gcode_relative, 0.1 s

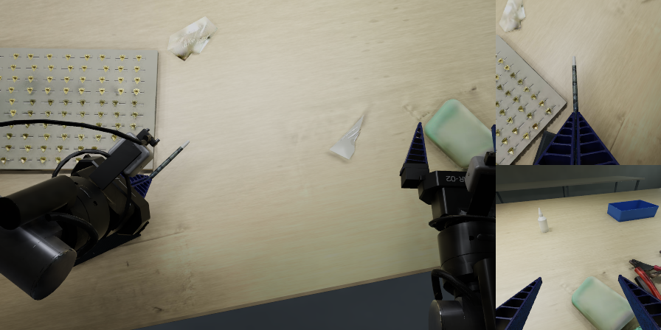R 437 -227 110, 95 13 -27, 13 -99 -1, 103. L 304 202 60, 47 -34 -82, -59 -81 0, 5. Camera 176 30 1017, 18 3 -98, 16 -99 0

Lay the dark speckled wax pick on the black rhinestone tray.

T2 G91 G1 X-9.9 Y13.7 Z-0.2 A0.1 B-0.2 C-0.5 S0.0
